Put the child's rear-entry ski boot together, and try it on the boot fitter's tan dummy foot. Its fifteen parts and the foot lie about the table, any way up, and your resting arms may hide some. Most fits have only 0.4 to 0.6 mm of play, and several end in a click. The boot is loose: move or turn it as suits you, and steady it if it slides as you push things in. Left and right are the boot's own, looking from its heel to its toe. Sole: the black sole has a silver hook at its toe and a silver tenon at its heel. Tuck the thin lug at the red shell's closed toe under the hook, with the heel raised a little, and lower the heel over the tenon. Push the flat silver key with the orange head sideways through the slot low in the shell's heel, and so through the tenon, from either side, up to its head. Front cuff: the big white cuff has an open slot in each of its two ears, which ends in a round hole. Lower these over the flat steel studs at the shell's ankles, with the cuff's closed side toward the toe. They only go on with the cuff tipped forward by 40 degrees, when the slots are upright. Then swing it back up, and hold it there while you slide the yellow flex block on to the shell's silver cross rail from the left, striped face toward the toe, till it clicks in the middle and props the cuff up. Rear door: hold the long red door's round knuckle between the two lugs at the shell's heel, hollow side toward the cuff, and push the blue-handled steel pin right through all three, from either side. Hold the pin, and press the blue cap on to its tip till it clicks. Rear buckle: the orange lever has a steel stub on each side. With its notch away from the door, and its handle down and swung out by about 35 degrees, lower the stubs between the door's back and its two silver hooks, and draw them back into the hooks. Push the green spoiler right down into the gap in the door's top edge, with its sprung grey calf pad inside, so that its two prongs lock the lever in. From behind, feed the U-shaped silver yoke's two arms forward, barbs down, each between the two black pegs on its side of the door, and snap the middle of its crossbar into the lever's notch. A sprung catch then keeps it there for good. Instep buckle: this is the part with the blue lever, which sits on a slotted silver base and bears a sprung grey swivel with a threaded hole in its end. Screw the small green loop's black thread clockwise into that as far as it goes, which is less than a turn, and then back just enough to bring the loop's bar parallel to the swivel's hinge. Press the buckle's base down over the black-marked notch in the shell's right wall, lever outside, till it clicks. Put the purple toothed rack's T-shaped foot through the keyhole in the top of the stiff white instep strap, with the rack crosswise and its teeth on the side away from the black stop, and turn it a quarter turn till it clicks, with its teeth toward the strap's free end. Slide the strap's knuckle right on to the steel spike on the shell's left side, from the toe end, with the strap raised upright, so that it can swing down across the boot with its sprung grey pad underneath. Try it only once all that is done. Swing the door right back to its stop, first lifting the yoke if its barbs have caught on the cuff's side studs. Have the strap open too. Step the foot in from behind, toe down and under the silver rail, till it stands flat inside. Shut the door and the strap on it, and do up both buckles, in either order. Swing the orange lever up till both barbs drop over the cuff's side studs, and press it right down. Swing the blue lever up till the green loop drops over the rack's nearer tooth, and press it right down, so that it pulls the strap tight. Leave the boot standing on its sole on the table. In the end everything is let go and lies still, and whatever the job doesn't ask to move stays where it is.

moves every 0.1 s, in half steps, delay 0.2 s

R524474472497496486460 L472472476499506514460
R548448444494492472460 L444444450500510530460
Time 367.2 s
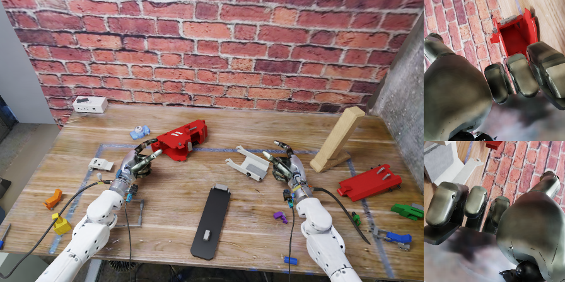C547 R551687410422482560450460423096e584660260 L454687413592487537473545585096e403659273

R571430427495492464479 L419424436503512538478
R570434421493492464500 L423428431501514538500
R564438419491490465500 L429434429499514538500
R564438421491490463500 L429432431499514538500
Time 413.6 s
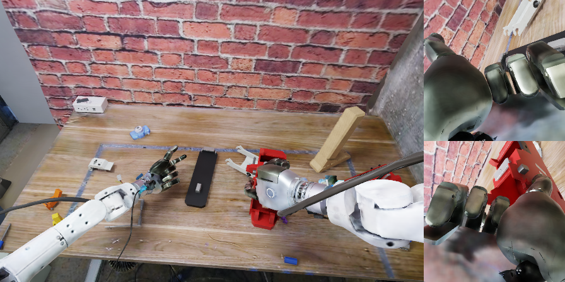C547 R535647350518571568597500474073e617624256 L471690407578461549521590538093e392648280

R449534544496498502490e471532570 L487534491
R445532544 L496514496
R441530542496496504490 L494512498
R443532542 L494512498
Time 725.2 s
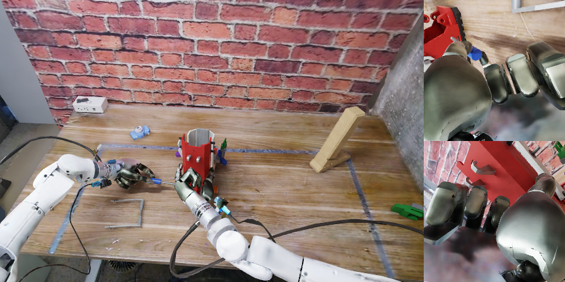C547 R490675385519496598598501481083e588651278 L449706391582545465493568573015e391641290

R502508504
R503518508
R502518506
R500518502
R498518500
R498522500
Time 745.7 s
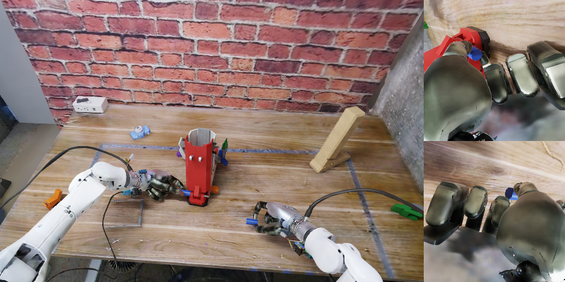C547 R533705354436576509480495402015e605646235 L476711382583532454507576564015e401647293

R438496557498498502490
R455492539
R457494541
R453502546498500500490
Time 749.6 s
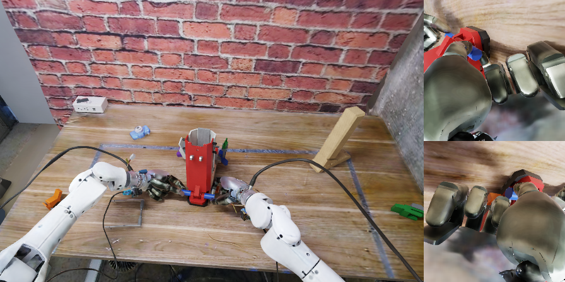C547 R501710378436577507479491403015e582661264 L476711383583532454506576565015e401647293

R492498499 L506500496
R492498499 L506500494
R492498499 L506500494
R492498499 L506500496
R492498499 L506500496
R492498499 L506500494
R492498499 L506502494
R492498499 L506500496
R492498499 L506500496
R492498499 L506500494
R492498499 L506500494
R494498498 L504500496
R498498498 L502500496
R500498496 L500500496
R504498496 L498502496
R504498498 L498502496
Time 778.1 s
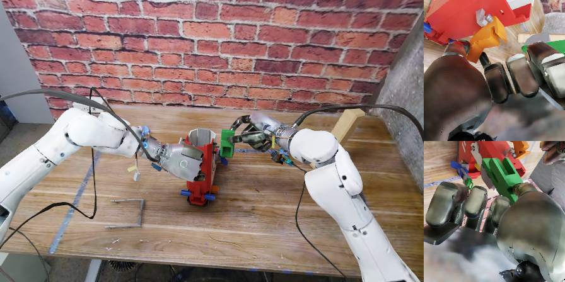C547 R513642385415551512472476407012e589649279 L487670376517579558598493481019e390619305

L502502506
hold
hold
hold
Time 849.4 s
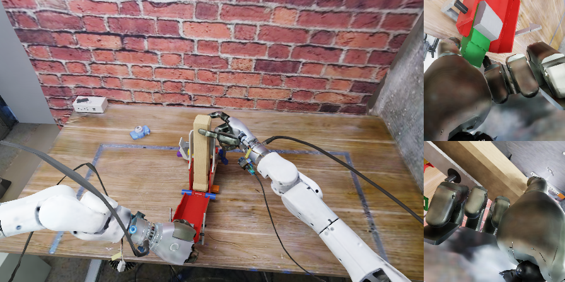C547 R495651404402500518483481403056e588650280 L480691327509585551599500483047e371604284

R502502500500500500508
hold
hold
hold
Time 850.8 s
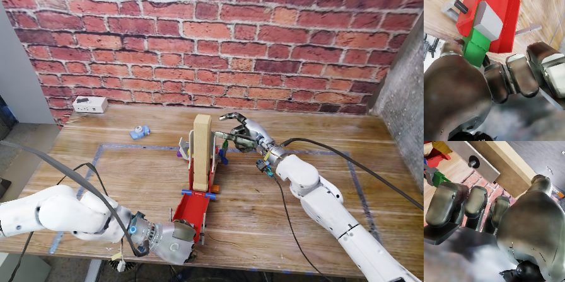C547 R509651402402500518483481403069e595648275 L480691327509585551599500483034e371604284

R526502496 L500500500500500500495
R522502496 L500500500500500500495
R520502497 L500500500500500500508
R520502497
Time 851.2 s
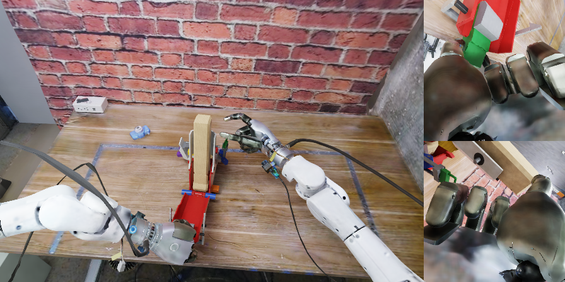C547 R512651401402500517483481403069e596647273 L480691327509585551599500483033e371604284

R520502499
R518502499
R512502499
R506502500
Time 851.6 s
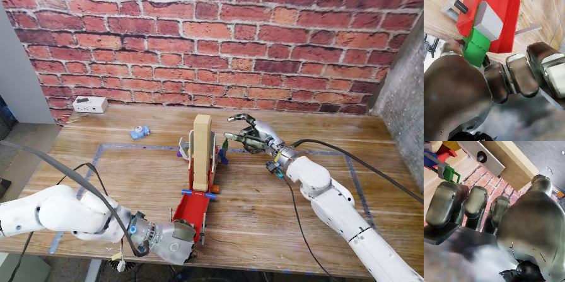C547 R515651401402500517483481403069e597646272 L480691327509585551599500483033e371604284

hold
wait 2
L503472512
L506444526
L509426543
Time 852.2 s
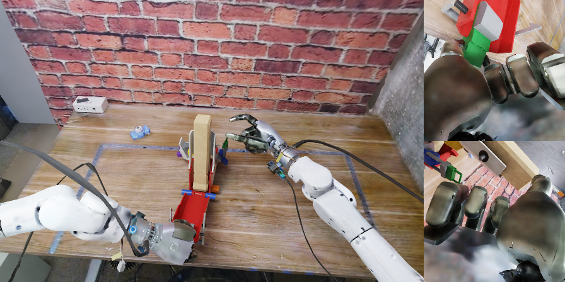C547 R516651401402500518483481403069e598646272 L480690327508586550599500483033e371604284

L512422555
L513424561
L513426567506500500500
L513430573506498500500
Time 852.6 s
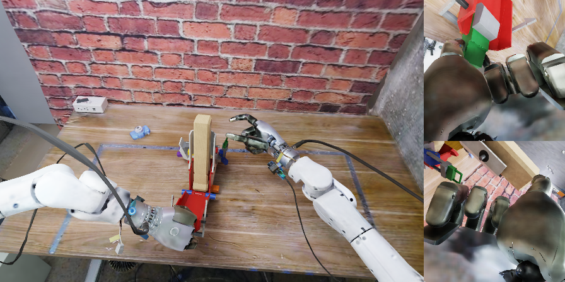C547 R516651401402500518483481403069e598646272 L481676334509587548598500482033e373600289

L514434579506498500500
L512440583506498500500
L512442585506498500500
L512448585506498500500
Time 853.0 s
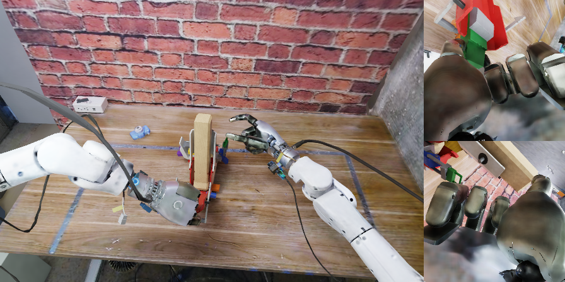C547 R516651401402500518483481403069e598646272 L483666344509587548598500482033e376597296

L514454583e535500546
L510470557e524504530
L510478557
L511480563
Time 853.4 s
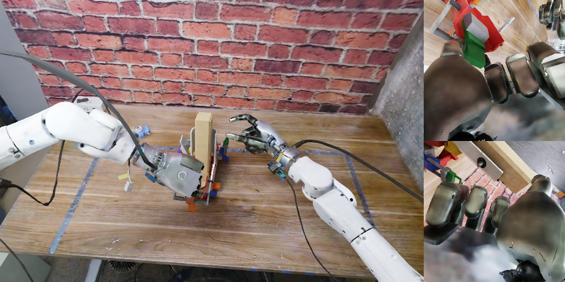C547 R516651401402500518483481403069e598646272 L486658357509586550599500483033e382595304

L508484556
L508488558
L511490565
L508492554
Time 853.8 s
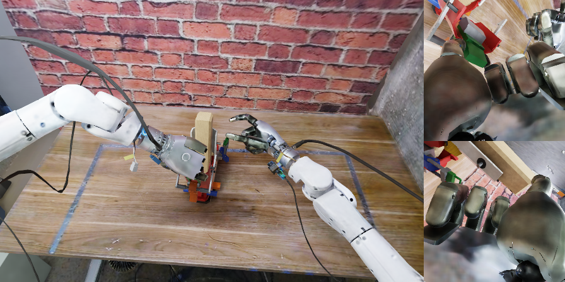C547 R516651401402500518483481403069e598646272 L488654368509586550598499483033e388595310

L508500552
L508504554
L508504550
L505510538
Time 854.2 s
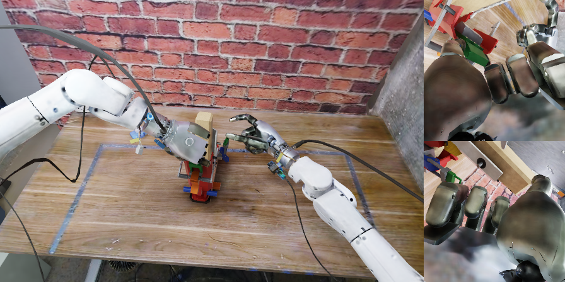C547 R516651401402500518483481403069e598646272 L490652379510585551599499483033e394593315

L504512534
L504512526
L503514518
L501514516e515486509
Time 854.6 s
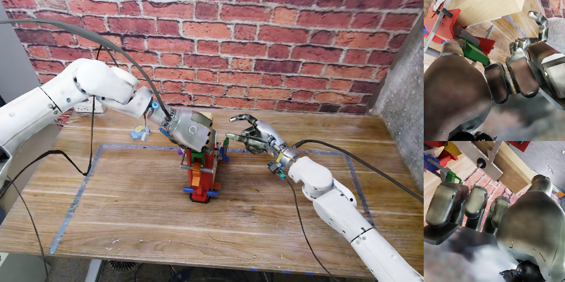C547 R516651401402500518483481403069e598646272 L491652386509585552599499483033e399592319

L501516514e515484509
L498516506
L498516506
L499516508
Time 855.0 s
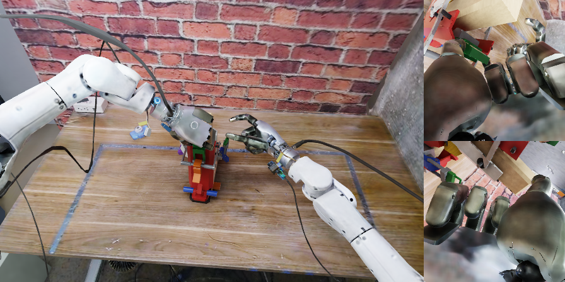C547 R516651401402500518483481403069e598646272 L491652388510585552599499484033e401590320

L501516510
L501516508
L500516502
L500516498
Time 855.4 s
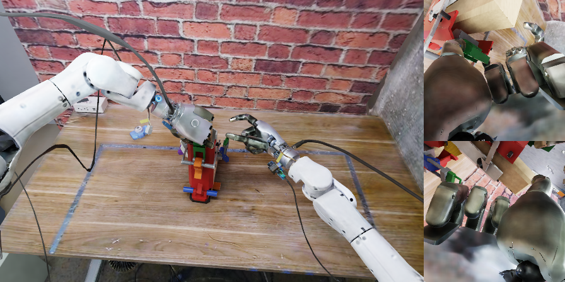C547 R516651401402500518483481403069e598646272 L492652391509585552599499484033e403590321

L498516496
L498514496
L498514494
L500514494
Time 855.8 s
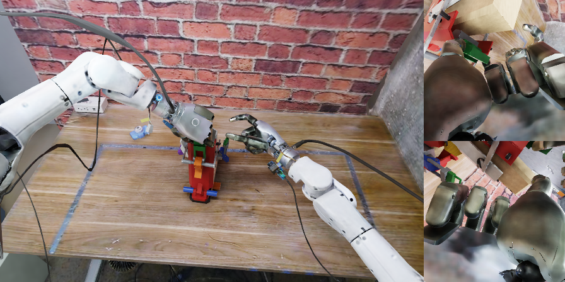C547 R516651401402500518483481403069e598646272 L492653391509585552599499484033e404590321

L498514494
L498514494
L498514494
L498514494
L498514494
L500514494
L500514494
L500508500
L501502508
L501502512
L501504514
L503504514
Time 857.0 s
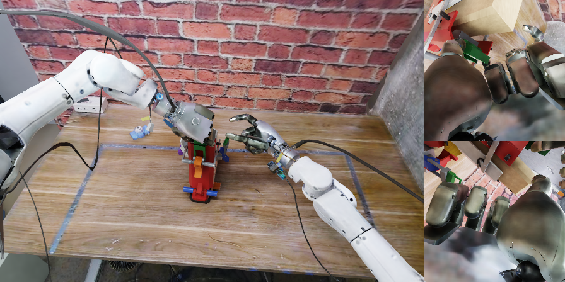C547 R516651401402500518483481403069e598646272 L492653393509586551599500483033e405589322

L501500508500500500520
L500498500500500500520
L500496498500500500510
L502494500e498488498
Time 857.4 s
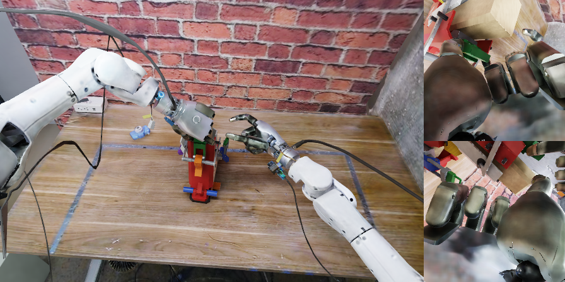C547 R516651401402500518483481403069e598646272 L492653394508586551599500483046e407589323

L502494502e500488500
L500494504
L500492504
L502492502
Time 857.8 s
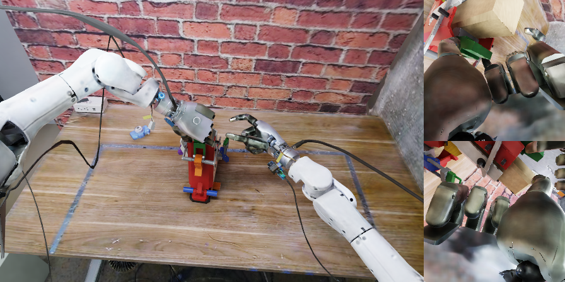C547 R516651401402500518483481403069e598646272 L492654393508586550599501483047e407588323

L502492504
L502494504
L502494504
L502494504
L502494502
L502492502
L502492504
L500482494
L499472484504500498500
L498470468514500497500
L495472456520500497500
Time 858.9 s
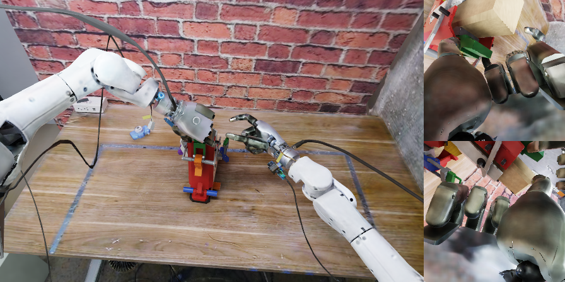C547 R516651401402500518483481403070e598646272 L491651391508585552599501484047e402588320

L494502444526502494500
L494528444532502494500
L492548440534500494495
L496550440533500492495
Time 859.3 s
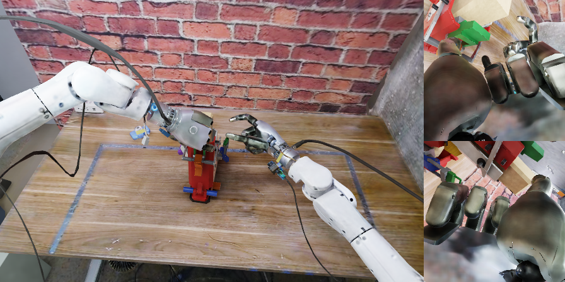C547 R516651401402500518483481403070e598646272 L490651384510574566599501484047e390592312

L496552444531502492500
L496556448529502492500
L497560458529500492500
L498564466530500494500
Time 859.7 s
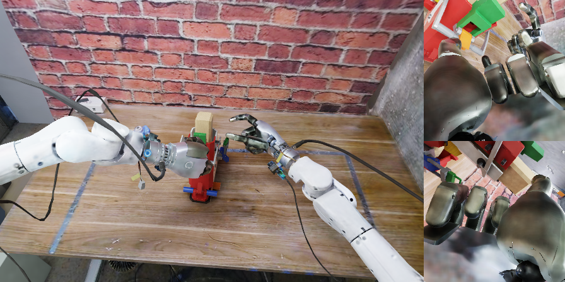C547 R516651401402500518483481403070e598646272 L489661376514551585599500483045e378601297

L498562474526500494500
L498556478520500495500
L497546486516500495500
L499528490508500495500
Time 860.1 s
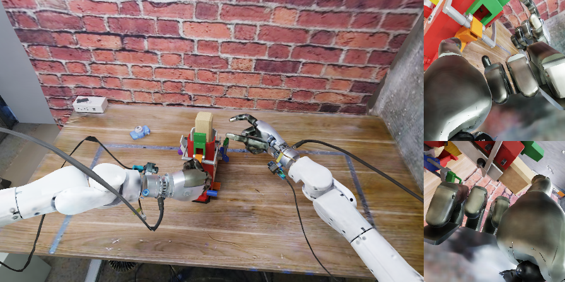C547 R516651401402500518483481403070e598646272 L489670373516533593599500483045e374608290

L496524496506500498500
L496516502510500497500
L496522500510498497500
L498522498508498497500
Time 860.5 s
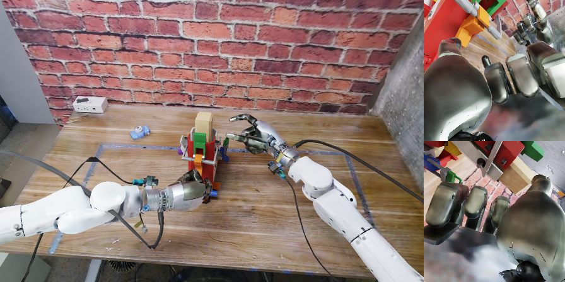C547 R516651401402500518483481403070e598646272 L489674372517527595598499482045e374611288

L502520496508500497500
L500516498510500497500
L500516498508500497500
L500510500
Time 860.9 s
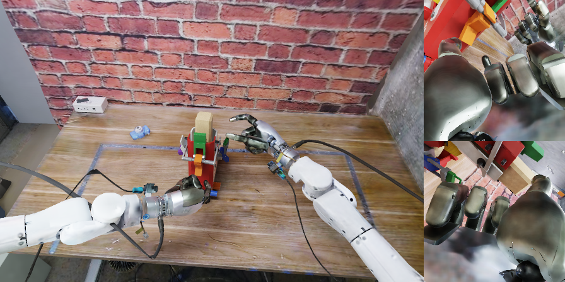C547 R516651401402500518483481403070e598646272 L489677372517520596598499483045e374614287

hold
L502496502
L502496502
L502496502
